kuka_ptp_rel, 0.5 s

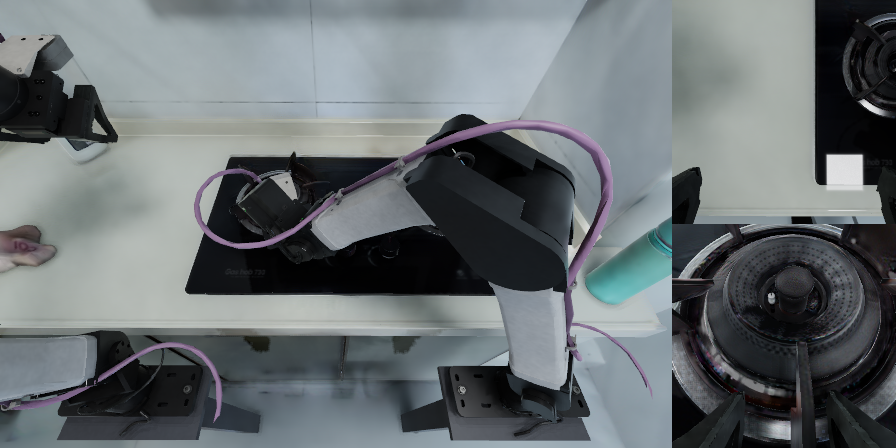R joints 60 121 70 3 29 27, 325 95 41, 71 26 -65, 35 -94 1, 43. L joints 13 74 90 -79 6 11, 275 346 295, 46 0 -89, 0 -100 0, 90. Camera -63 -15 544, 60 0 -80, 0 -100 0

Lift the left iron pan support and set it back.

R: PTP_REL {A1 -0.07, A2 -0.15, A3 -0.25, A4 0.13, A5 -0.03, A6 -0.04}
R: GRIP(42.2)
